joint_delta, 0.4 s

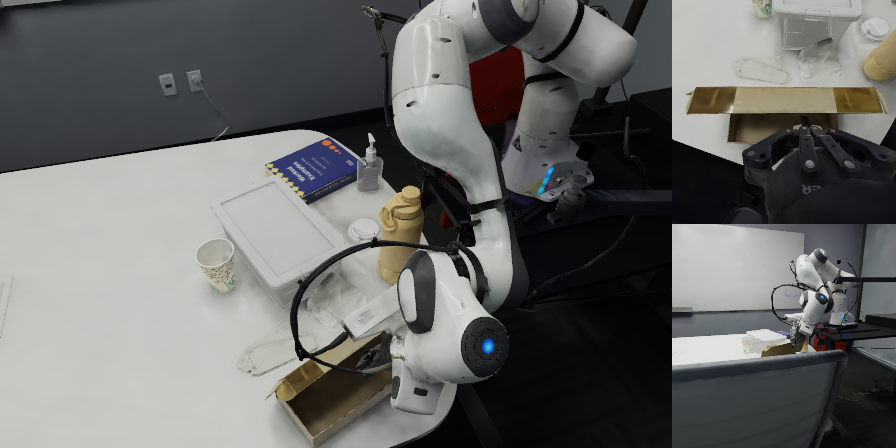R joints 7 61 43 -95 -74 102 -27, 505 313 140, 19 -53 -82, -94 -34 1, 1. Camera 704 735 935, -21 -68 -70, -95 30 0

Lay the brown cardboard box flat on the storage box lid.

R486474517377489547587539
